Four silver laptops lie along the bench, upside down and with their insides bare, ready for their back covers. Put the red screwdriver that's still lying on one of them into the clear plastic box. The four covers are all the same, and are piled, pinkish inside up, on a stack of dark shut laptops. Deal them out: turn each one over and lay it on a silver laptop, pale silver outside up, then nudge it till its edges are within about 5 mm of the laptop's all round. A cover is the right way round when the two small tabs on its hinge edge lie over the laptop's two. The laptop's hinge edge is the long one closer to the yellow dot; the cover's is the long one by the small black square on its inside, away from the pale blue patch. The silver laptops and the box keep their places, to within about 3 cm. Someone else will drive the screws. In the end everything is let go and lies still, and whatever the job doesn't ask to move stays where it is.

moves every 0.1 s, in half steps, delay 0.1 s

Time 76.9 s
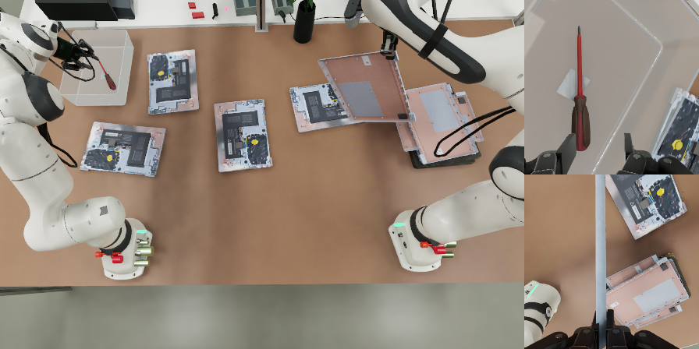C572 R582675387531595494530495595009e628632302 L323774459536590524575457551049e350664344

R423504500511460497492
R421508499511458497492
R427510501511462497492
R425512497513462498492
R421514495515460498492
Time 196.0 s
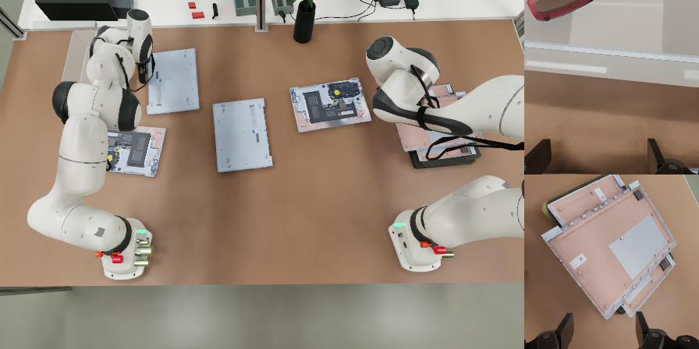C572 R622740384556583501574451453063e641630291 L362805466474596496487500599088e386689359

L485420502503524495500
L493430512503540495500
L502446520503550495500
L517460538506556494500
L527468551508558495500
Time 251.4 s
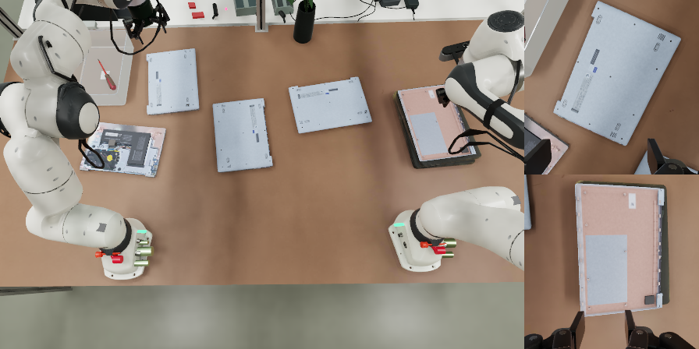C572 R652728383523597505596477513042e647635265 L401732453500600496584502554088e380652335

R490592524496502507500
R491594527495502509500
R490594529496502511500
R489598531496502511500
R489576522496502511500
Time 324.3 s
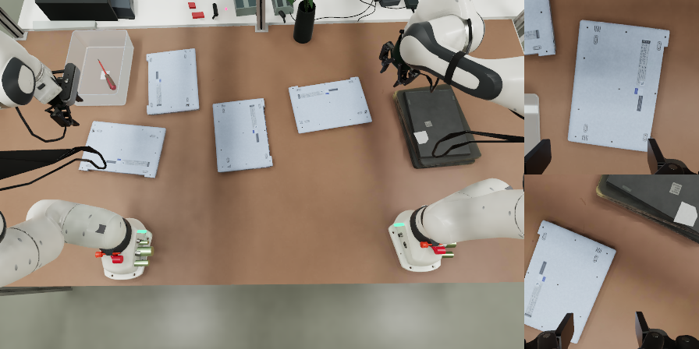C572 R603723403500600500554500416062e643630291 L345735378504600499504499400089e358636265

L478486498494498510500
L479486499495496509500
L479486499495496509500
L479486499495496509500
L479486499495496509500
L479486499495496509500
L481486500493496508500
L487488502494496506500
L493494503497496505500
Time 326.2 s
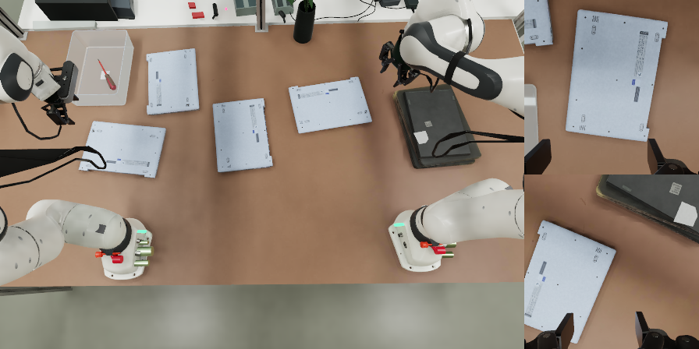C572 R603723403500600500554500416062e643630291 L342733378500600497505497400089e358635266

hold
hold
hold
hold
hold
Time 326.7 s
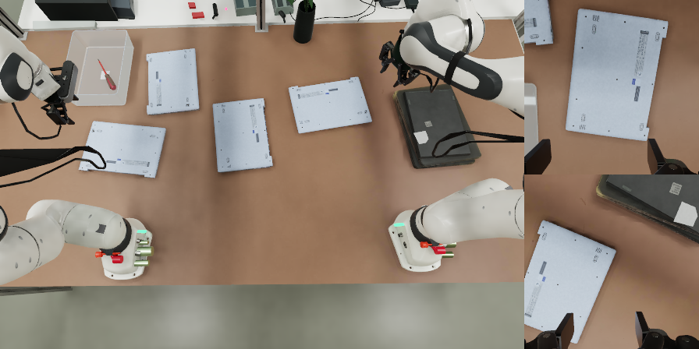C572 R603723403500600500554500416062e643630291 L342733378500600497505497400089e359635266

hold
hold
hold
hold
hold
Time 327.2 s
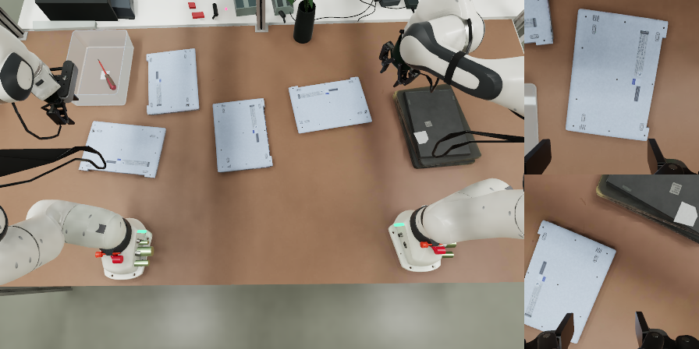C572 R603723403500600500554500416062e643630291 L342733378500600497505497400089e359635266

hold
hold
hold
hold
hold
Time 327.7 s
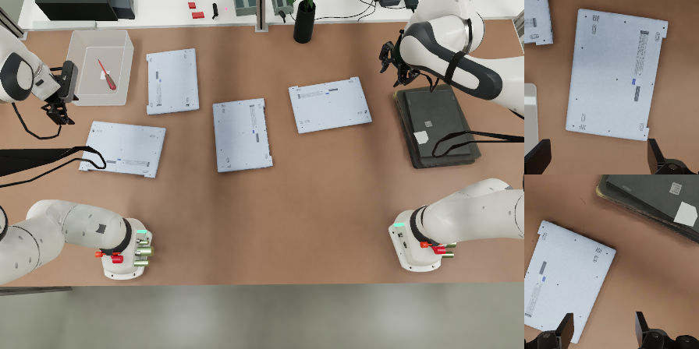C572 R603723403500600500554500416062e643630291 L342733378500600497505497400089e359635266

done
